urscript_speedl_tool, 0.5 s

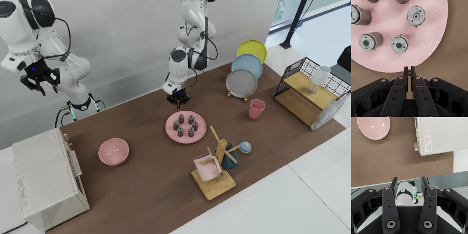R -508 689 691, 0 100 0, -94 0 -34, 44. L 15 1005 887, 0 100 0, -100 0 2, 7. Camera 1100, 0 78 63, 100 0 0

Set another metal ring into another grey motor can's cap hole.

speedl(in_tool([0.000, 0.000, 0.000, 0.00, 0.00, 0.00]), a=5) # right
rq_move(127) # right
speedl(in_tool([0.031, -0.017, 0.007, 0.00, 0.00, 0.00]), a=5) # left
rq_move(255) # left
